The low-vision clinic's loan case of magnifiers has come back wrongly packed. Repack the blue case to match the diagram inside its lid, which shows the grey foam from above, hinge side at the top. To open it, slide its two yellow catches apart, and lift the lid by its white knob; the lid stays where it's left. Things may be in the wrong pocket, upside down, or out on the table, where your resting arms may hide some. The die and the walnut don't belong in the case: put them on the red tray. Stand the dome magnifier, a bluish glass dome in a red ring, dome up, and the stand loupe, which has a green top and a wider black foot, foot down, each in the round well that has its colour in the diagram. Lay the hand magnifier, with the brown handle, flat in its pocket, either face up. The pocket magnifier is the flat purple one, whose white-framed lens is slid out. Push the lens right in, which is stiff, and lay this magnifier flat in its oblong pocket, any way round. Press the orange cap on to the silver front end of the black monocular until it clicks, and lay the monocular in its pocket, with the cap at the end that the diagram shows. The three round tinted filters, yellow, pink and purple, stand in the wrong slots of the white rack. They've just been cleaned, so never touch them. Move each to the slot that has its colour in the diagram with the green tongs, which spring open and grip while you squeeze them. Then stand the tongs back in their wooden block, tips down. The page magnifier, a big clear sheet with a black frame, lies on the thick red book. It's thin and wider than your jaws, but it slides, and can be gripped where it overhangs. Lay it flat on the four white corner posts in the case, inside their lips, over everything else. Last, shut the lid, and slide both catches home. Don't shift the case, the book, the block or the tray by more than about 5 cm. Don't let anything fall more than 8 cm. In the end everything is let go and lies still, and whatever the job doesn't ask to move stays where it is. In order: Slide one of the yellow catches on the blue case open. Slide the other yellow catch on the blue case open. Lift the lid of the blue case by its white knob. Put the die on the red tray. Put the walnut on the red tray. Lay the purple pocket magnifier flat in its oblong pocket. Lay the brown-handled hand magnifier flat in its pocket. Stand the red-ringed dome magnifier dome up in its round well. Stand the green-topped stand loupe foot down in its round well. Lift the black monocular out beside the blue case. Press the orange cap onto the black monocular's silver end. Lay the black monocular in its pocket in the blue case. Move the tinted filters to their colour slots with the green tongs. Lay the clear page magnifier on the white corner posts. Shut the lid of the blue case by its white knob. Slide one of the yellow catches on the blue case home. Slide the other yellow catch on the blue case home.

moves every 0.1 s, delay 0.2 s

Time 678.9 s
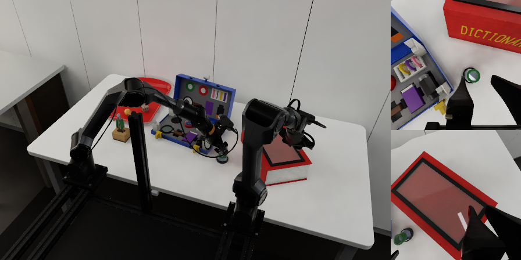C539 R598714486531586540579500439025 L529731503544587524548500412059

hold
L502510503500504500500
L504521507500507499500
L505527508501507499500
L505527508
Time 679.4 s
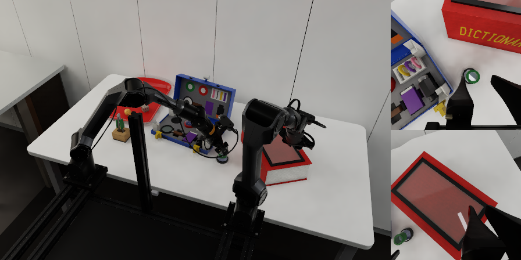C539 R598714486531586540579500439025 L530733503546586522544500410059

L503518506
L503509505
L503501504
L503498504
L502498504
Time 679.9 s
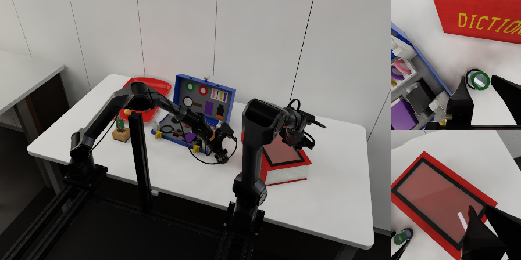C539 R598714486531587539579500439025 L531740504546586521541500409059

L501499504
L501499504
L501499503
L501500502500499500465
L500501501500499500465
L499501501500499500479
L499501501500500501489
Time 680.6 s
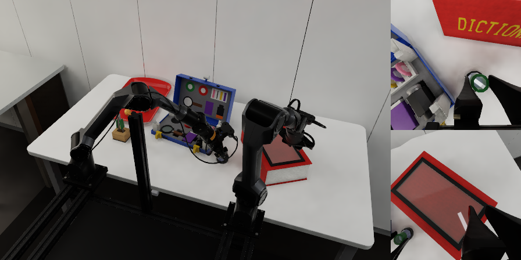C539 R598714486531587539579500439025 L532740505547586521541500409036

L499501500500500501488
L499501500500500501488
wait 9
L498489499
L497476498
L497456505499496501490
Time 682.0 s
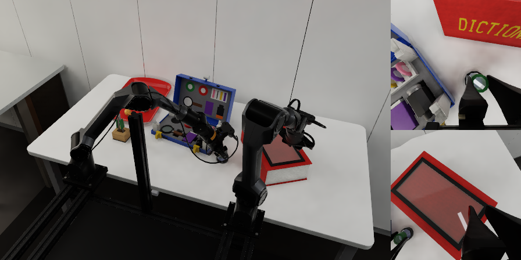C539 R598714486531587539579500439025 L532740505546586522542500409036

L501438513498491499490
L499426526499484498490
L494421535499479498490
L482439550499473499490
L472458562499470499490
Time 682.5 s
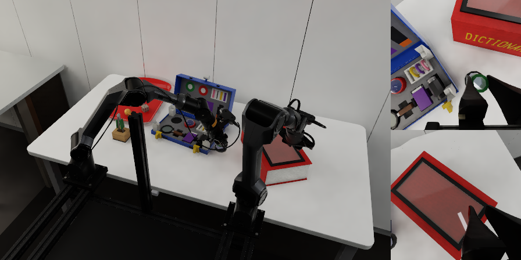C539 R598714486531587539579500439025 L529721510539588525554500416036

L462479568500468499490
L457490569501467499490
L455496567503468498490
L453500564503470498490
L451508560504471498490
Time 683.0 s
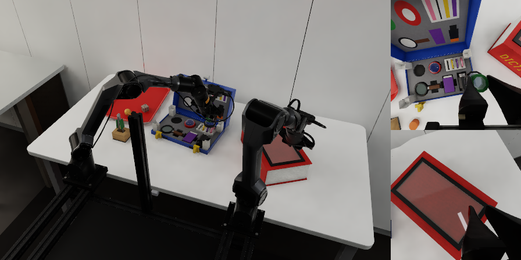C539 R598714486531587539579500439025 L514713536523589539585501448036

L451514558504473498490
L451521554505475498490
L452528551505477497490
L452532543505479497490
L453533537504481496490
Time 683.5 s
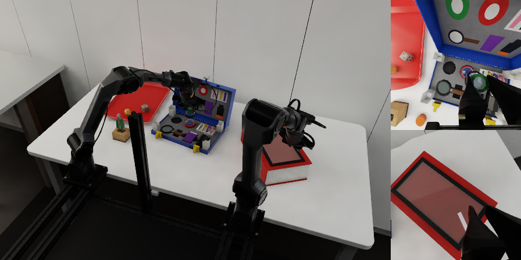C539 R598714486531587539579500439025 L492722559504588547599503486036

L469529525504488497490
L485526515503494497490
L498515507503499497490
L505505502502501497490
L506498502502501497490
